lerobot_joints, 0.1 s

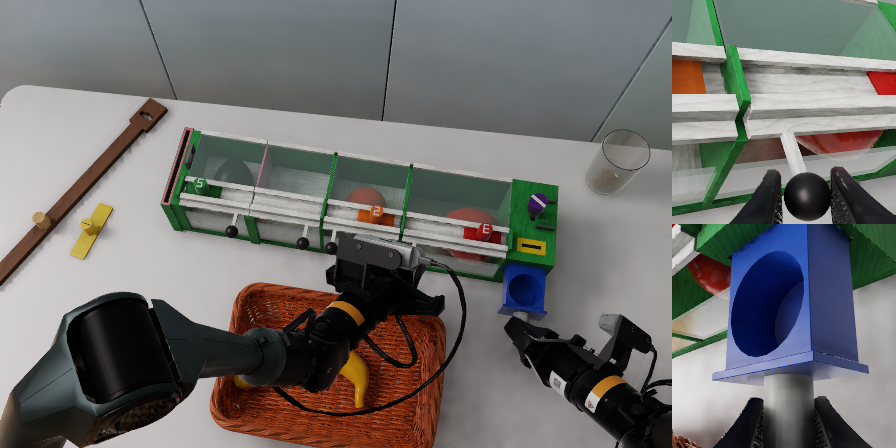R joints -21 109 -15 -60 -53 58, 291 -247 63, 65 53 -55, -4 -70 -71, 20. L joints -57 130 -61 -38 -38 -7, 354 -94 93, 72 -50 -49, -30 -86 42, 18. Camera 20 -35 939, 41 5 -91, 12 -99 0
{"right_j1.pos": -20.6, "right_j2.pos": 108.6, "right_j3.pos": -15.4, "right_j4.pos": -60.2, "right_j5.pos": -53.5, "right_j6.pos": 58.4, "right_grip.pos": 20, "left_j1.pos": -56.5, "left_j2.pos": 129.7, "left_j3.pos": -60.6, "left_j4.pos": -38.2, "left_j5.pos": -38.3, "left_j6.pos": -7.4, "left_grip.pos": 18}

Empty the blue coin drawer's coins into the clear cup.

{"right_j1.pos": -19.5, "right_j2.pos": 109.6, "right_j3.pos": -17.9, "right_j4.pos": -60.5, "right_j5.pos": -52.8, "right_j6.pos": 60.0, "right_grip.pos": 6, "left_j1.pos": -56.5, "left_j2.pos": 129.7, "left_j3.pos": -60.6, "left_j4.pos": -38.2, "left_j5.pos": -38.3, "left_j6.pos": -7.4, "left_grip.pos": 11}
